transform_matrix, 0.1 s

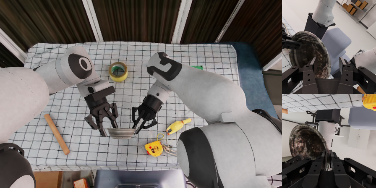R 380 10 152, -85 50 -15, -48 -87 -14, 7. L 367 112 194, -76 -41 -51, -63 63 44, 45. Camera 222 -25 866, 41 3 -91, 5 -100 -1
right matrix: 0.201 -0.480 -0.854 0.380 0.041 -0.867 0.497 0.010 -0.979 -0.135 -0.155 0.152; gripper: 0.007
left matrix: -0.141 -0.635 -0.760 0.367 -0.660 0.632 -0.406 0.112 0.738 0.444 -0.508 0.194; gripper: 0.045

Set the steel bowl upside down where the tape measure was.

right matrix: 0.201 -0.480 -0.854 0.380 0.041 -0.867 0.497 0.011 -0.979 -0.134 -0.155 0.152; gripper: 0.000
left gripper: 0.005
